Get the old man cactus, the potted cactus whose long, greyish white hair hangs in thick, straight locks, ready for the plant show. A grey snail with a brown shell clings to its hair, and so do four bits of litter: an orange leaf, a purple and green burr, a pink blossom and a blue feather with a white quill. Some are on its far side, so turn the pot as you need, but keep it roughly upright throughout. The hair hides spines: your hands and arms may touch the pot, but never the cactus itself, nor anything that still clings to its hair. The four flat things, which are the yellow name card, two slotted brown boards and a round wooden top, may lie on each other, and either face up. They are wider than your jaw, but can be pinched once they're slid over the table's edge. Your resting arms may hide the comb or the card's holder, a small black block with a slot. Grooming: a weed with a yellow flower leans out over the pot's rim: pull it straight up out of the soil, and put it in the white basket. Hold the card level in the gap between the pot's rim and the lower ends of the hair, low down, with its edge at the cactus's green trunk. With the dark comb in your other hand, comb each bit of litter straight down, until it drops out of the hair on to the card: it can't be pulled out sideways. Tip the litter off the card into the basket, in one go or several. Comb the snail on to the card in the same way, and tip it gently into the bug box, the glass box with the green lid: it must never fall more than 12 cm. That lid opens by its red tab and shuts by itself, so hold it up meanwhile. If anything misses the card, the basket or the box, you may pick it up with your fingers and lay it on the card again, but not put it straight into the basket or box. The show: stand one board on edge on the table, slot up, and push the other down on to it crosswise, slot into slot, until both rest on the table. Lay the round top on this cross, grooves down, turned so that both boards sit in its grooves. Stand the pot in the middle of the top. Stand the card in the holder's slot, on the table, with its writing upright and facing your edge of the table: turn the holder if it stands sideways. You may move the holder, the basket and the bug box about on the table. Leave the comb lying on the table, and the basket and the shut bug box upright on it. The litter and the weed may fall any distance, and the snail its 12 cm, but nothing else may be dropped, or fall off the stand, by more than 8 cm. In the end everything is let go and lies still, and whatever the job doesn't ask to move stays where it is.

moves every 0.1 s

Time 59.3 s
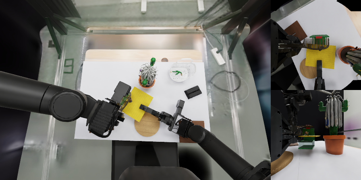C579 R503663263410499544499600500004e588588199 L475648251500600499589500454016e403541266

hold
hold
R499499500499500497496
R499497500499500494496
R500492500498500490496
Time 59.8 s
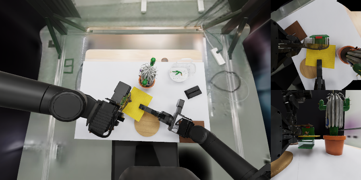C579 R502663263410507543507600498004e590586196 L475648251500600499589500454016e403541266

R500492499496500487496
R499488499496500487496
R498489498496501487496
R497488499496501487496
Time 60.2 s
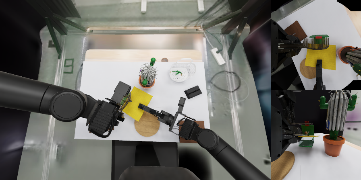C579 R502660263414529543528596491004e596581188 L475648251500600499589500454016e403541266

R496489499495500486496
R496488501496500487496
R495486501497500487496
R494486500496500486496
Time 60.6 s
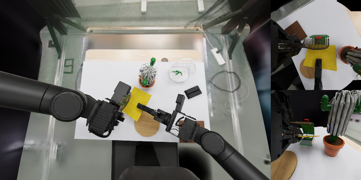C579 R501658263423550540549586485004e598579184 L475648251500600499589500454016e403541266

R492484501496500487496
R492487502497500492496
R493490501498500496496
R498496500
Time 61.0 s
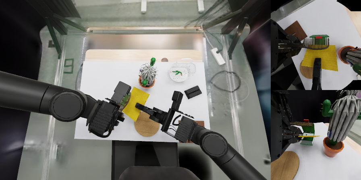C579 R499654264430561537559579481004e596579183 L475648251500600499589500454016e403541266

R498496501
R499498500
R499498500
R499498500
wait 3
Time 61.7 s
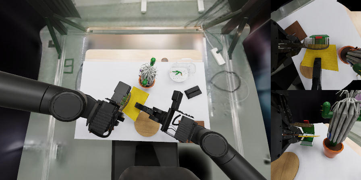C579 R499653264430561538559579481004e597579183 L475648251500600499589500454016e403541266

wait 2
R504501499501500503496
R509502498502500507496
R525509495504500513496
R534512493506500518496
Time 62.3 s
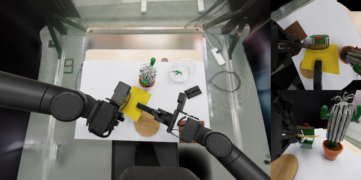C579 R502652263420544540543589487004e601577183 L475648251500600499589500454016e403541267

R546518490506501520496
R549517489506501522496
R555518490504500516496 L505502497
R557516492503500510496 L509505495
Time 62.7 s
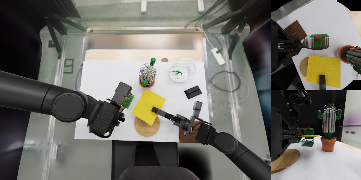C579 R522656258411515543514599495004e606576188 L476649251500600499589500454016e404543267

R556513492503500508496 L515510492
R556512491503500507496 L518514490
R548510493502500506496 L519517489
R540510494501500505496 L517519489
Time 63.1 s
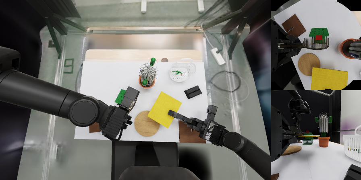C579 R542659254410502544502600499004e608577193 L483655247500600500589500454016e411550270

R527507497501500503496e495507510 L514521491
R517506499501500501496 L512523492
R508501502 L509524494
R503501502 L507523495e510518493
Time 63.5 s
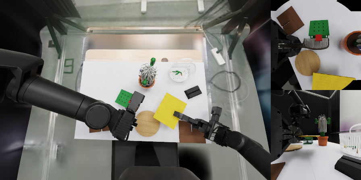C579 R548660253410500543500600500004e607578196 L488664245500600500589500454016e418557270

R501500502 L504521496e507515493
R501500502 L503519496
R501500502 L502516498
R501500502 L501515499
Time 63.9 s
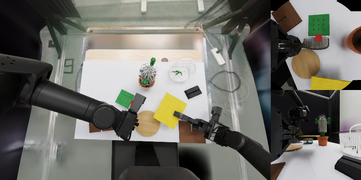C579 R548660253410500543500600500004e607578196 L490671244500600500589499454016e421562268

R501500502 L510508493
L519502488
L518486489
L510473494
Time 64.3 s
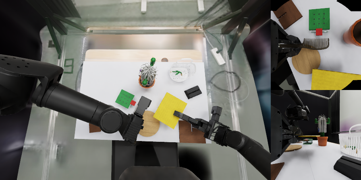C579 R548660253410500544500600500004e607578196 L495669241500600500589500454016e425565268

L506475497e493497498
L503484499e494498498
L500493499
L500497499
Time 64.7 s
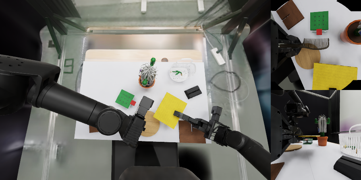C579 R548660253410500544500600500004e607578196 L497663240500600500589499454016e424564268

hold
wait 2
L499498503501503500490
L499497506501506500490
L498493511503512500490
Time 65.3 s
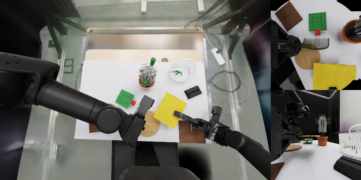C579 R548660253410500544500600500004e607578196 L496662242500600501586500448016e424562270

L499490515505518500490
L499487521507524500490
L499485525508529500490
L499484528509530500490
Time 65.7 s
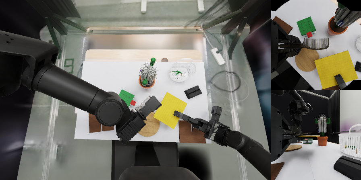C579 R548660253410500544500600500004e607578196 L496657250503599510562506422016e428553278

L498483528509530500490
R497500501500503500496 L498483527509530501490
R493500502500506500496 L498483527509530501490
R483499503499512501496 L498484526509529500490e503476510
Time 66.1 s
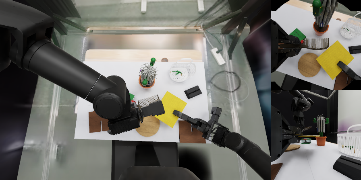C579 R546661255413500550501600501004e604578193 L496650261509597520522518404016e433541285

R476498505499518501496 L496485525508527501490e499477507
R467497505499524502496 L498488519506521501490
R463497506499529502496 L500489517506517500490
R462497506499529502496 L498493509503511500490
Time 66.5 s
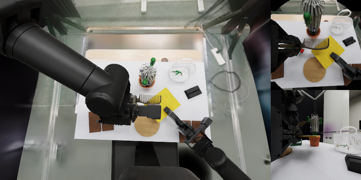C579 R534661260436500577501600500004e589579179 L496645269516595525494526404016e433534288

R464497506500527502496 L497496506502507500490
R471497507500522502496 L498499503501503501490
R476499504499518501496 L497500500
R485500502499512500496e480502500
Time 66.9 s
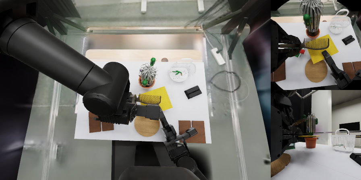C579 R524659263463499593500600501004e569580173 L495645270516595525490527404016e433532288

R489500500499507501496e494502504
R493500499
R496500500
hold
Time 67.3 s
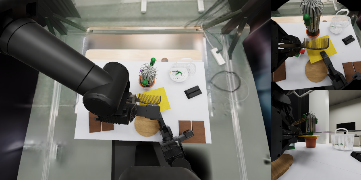C579 R522660263466500594500600500004e568581174 L495645270516595525490527404016e433532288

hold
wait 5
R499500504 L501500506
R498500507 L502500512500501499490
R495501515 L503499521
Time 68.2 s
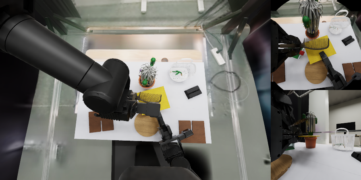C579 R522660265466500594500600500004e568582175 L496645273517595525489527404016e433531288

R493502521500501500496e505509516 L502499525501501500490
R494501522e507509518 L503499524
R491500518 L502499519
R495501512 L502500515
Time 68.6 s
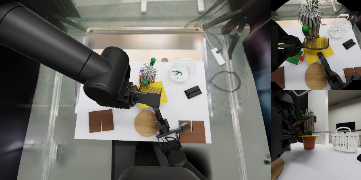C579 R519660273467499594500600500004e569585181 L496645281517595525488527405016e433528289

R498501509 L502500515
R499501504e508503508 L502506509
Re511503508 L501512505e498512498
R497500500 L500517500e499516497
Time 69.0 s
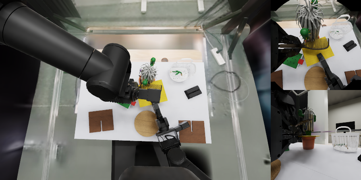C579 R519661275467500595500600500004e571586183 L497648284517595526488528405016e434529289

R498499500 L499517499
L500517499
L499517500
Re509502506 L498515500
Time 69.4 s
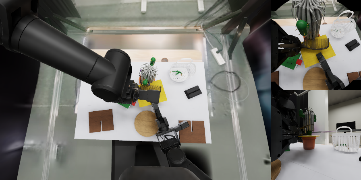C579 R519661274468500595500600500004e571586184 L497654284517595526489528405016e434534288

Re510502508 L498513500
R496498500 L499509499
R498498501 L499506499
L499502491
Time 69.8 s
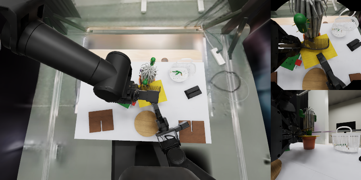C579 R519661274467500594500600500004e573586186 L497656285517595526489528405016e435536288

L497499483
Re507502506 L496490471e490507495
Re507502507 L495483466e487507494
R497498501 L498480465
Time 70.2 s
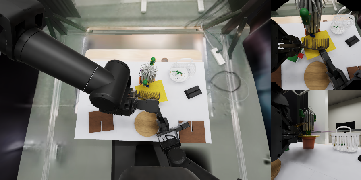C579 R519661274467500594500600500004e575587187 L495652274517595527489529405016e432538286

R498499500 L498480468
L498486477
L499492484
L499497492
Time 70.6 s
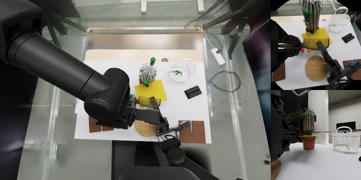C579 R519661275467500594500600500004e575587187 L495647267517595526488528405016e431538286

Re504501504 L500499496
Re504501504
R498499500
hold
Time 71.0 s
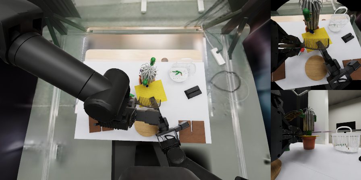C579 R519661274467500594500600500004e576587188 L495646266517595526488528405016e430538286

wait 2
R502499495 L494502500
R503499489 L489504502498500501490
R505499478 L475508507497499502490
R507499470 L464511513497498502490
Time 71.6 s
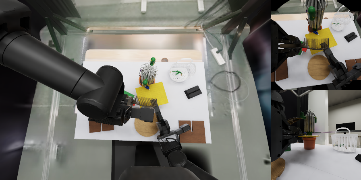C579 R520660269467499594500600501004e578586185 L489649268516596522489524404016e425536284

R518495473 L450515515496498503490
R529491480 L444516517495498504490
R538488491 L442519523495497505490e465485481
R541486497 L445520530495496505490e472489482
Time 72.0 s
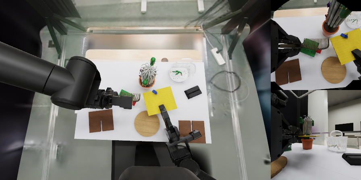C579 R532655264467499594500600501004e588581180 L468656275511598514490516402016e413529279

R542485501 L457523539494496505490
R542485501 L469524550494497505490
R541485501 L485523559495497505490
R542485501 L496523561494497505490
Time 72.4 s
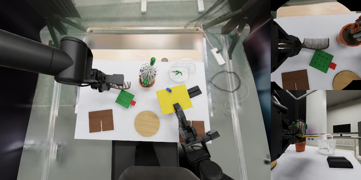C579 R549649265467499594500600501004e602574179 L457666294504600504494504400016e415529280

R542487504 L504526552495498504490
R541489508 L503529543497498503490e529528508
R537494517 L501529521e517529500
R533499525e512495508 L500527506
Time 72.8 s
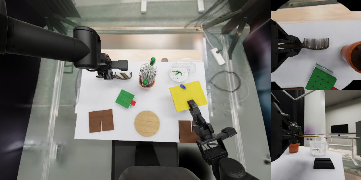C579 R565646270467500594499600500004e612568181 L458676309500600500497500400016e425538284

R524507534500501500496e502505512 L500520497
R520513539 L501512499
R512513538 L501505501
R510512535 L501502501
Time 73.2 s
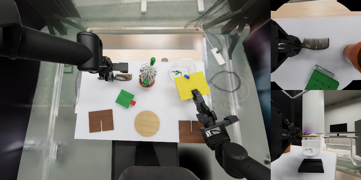C579 R572650284467500595499600500004e612572188 L458680308500600499497499400016e427542283

R507509524
R504506515
R501504506
R500502502
